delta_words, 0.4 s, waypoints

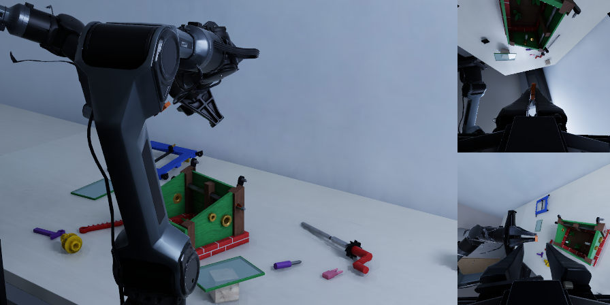R -91 280 1189, -32 46 83, 65 75 -16, 43. L -131 314 1248, 78 51 -37, 55 -27 79, 9. Camera 577, 0 31 95, 100 0 0

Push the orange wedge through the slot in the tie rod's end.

R close 1 L right 2 up 9 away 3 tipaway 1 ccw 1 tipright 2 close 9
